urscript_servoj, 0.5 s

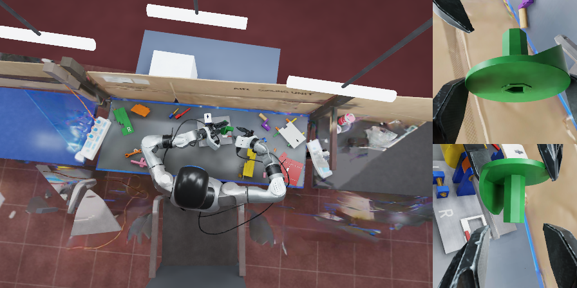R joints -57 -96 67 -13 47 -19 32, 291 -135 169, 43 73 -53, 86 -14 50, 40. L joints -74 49 -72 -26 12 23 -22, 312 -71 156, 49 -77 -41, -26 32 -91, 72. Camera 55 -72 1270, 15 2 -99, 15 -99 0
servoj([-0.9882, -1.6828, 1.1754, -0.2220, 0.8231, -0.3395, 0.5653]) # right
rq_move(130) # right
servoj([-1.2873, 0.8560, -1.2576, -0.4484, 0.2093, 0.4031, -0.3886]) # left
rq_move(32) # left

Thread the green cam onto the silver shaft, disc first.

servoj([-1.0006, -1.6164, 1.1765, -0.2084, 0.8130, -0.2814, 0.5550]) # right
rq_move(128) # right
servoj([-1.2876, 0.8559, -1.2576, -0.4483, 0.2111, 0.4018, -0.3883]) # left
rq_move(157) # left
